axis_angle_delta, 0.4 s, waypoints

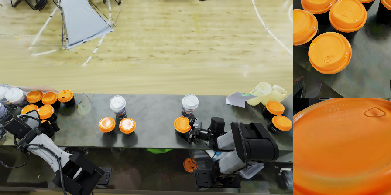R 239 -169 32, 40 84 -37, 90 -44 -2, 75. L 182 526 157, 57 39 -72, 55 -83 -1, 97. Camera -134 10 890, 56 3 -83, 2 -100 -2

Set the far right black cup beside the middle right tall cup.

right rotation: -0.04 -1.00 -0.06 0.1; gripper: 7.4
left position: -0.1 2.9 -2.4; rotation: -0.14 0.08 0.99 7.7; gripper: 9.8
